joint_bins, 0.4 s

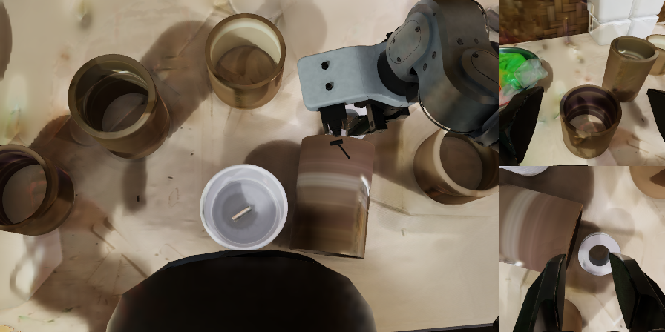R joints -75 -59 56 -8 15 44 79, 267 -111 105, -11 29 -95, 99 6 -9, 32. L joints 11 17 78 -42 -22 49 -82, 157 283 181, 91 -33 -25, -34 -94 2, 82. Camera 112 6 710, 17 -1 -99, -6 -100 0

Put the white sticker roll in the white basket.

122 143 152 166 133 106 114 100 128 128 128 128 128 128 128 255
